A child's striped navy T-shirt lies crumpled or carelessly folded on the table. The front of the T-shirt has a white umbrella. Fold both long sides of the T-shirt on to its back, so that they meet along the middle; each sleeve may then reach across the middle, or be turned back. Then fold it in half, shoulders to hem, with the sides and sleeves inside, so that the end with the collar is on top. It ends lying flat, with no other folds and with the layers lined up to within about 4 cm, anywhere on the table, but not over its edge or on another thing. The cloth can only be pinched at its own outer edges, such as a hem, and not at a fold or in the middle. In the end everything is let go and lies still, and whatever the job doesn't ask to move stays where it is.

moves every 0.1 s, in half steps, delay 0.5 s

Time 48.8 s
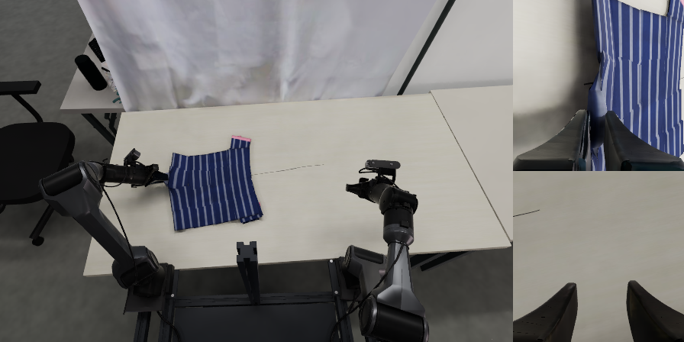C560 R578693351507580559599501487036 L412722374566569529571430505011

L508496499499502492490
L508494497499502492490
L508494497498502494490
L506496498
L504498498
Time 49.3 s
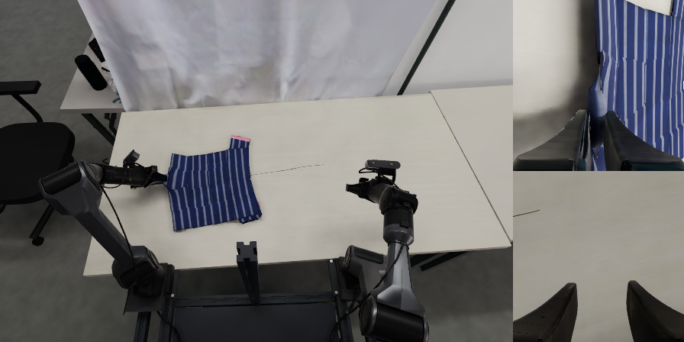C560 R578693351507580559599501487036 L410724374566569530571430504011

hold
hold
hold
R498500502496496498496 L508476501500498502490
R498498504494490498500 L514452499500498506490
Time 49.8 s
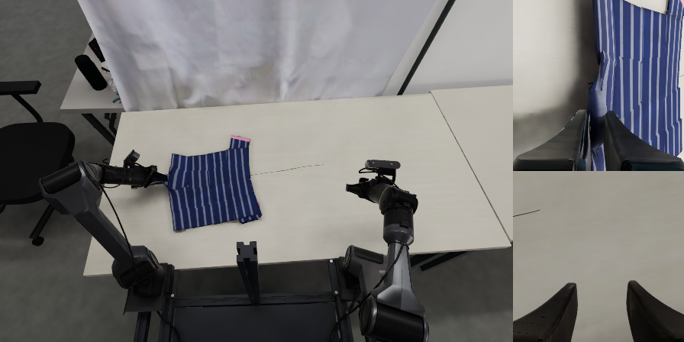C560 R578693351507580559599501487036 L411723374568567529569428504011

R493498508492484497492 L524428500501498512490
R491500511492480495494 L536420494501500514490
R489506513490480497500 L543420491499500516490
R491506509492484499500 L531448490499500512490
R491504509492484499500 L535450492499500508490
R491506511490482499500 L540446495500500506490
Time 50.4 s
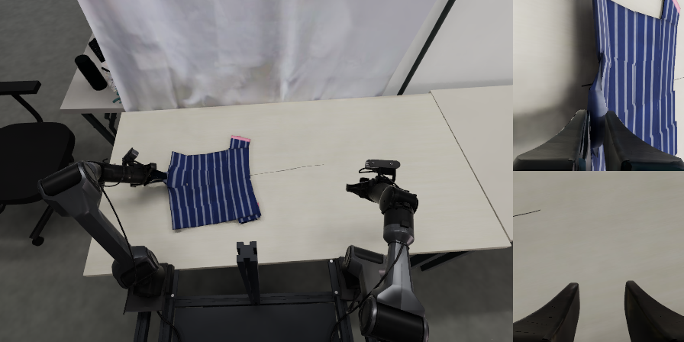C560 R578693352506580560599500490031 L412719375567568530570429505011

R489508513490480497500 L550436495
R491506509492484499500 L538450494
R491506511492484499492 L540450497
R489506513492480499492 L546444499
R489508515490478499500 L554434502504500504490
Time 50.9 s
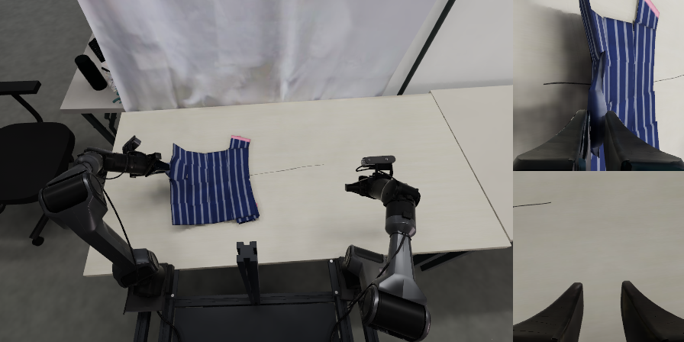C560 R577693354501583556600498501027 L418705375562572532575434504011

R489506509492484499500 L540448501
R489506509492484499500 L542450501
R487508511492482499500 L550448501
R487508515492478499500 L560438502
R487506511494482502500 L544452501
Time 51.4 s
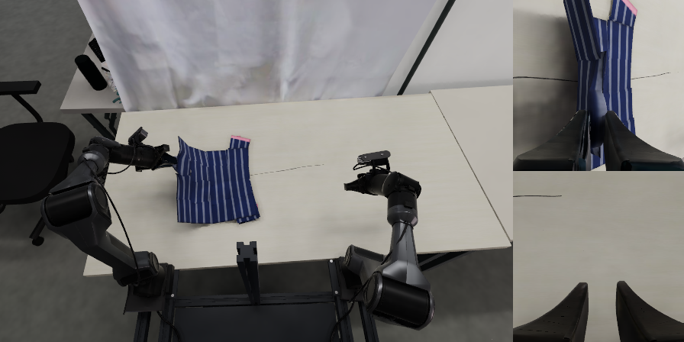C560 R575695356496585552599496513019 L428694375561573531575434505011

R485506511494480502494 L544452501
R485508513494478502494 L552450501502500500490
R485508515494476502500 L564440502
R487508511494482502500 L546452501504498498490
R487508511494482502500 L548452501505498492490
